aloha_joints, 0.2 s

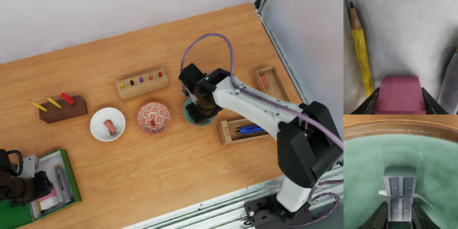R joints 22 115 82 -57 0 10, 343 -168 29, -1 0 -100, 21 -98 0, 23. L joints 17 97 55 -50 0 8, 261 383 24, -2 0 -100, 14 -99 0, 36. Camera 153 -3 759, 29 -9 -95, -29 -96 0
[0.291, 1.687, 0.968, -0.866, 0.002, 0.147, 0.39, 0.385, 2.015, 1.428, -0.991, 0.003, 0.168, 0.25]

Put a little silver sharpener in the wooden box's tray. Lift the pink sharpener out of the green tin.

[0.290, 1.676, 0.989, -0.897, 0.002, 0.137, 0.28, 0.384, 2.008, 1.448, -1.024, 0.003, 0.167, 0.16]
